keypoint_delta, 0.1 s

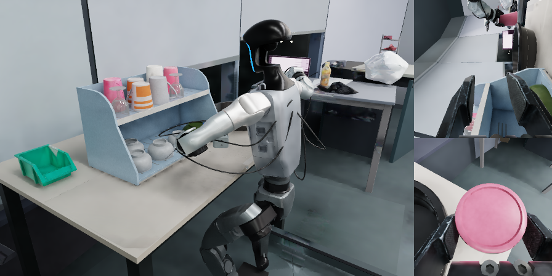R 394 382 1533, 5 63 78, 100 -2 -5, 64. L 44 378 1084, 56 -22 80, 1 97 26, 36. Camera 528, 0 37 93, 100 0 0

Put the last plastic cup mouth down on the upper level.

R463469494513491504479492509 L500500500499495499500504501
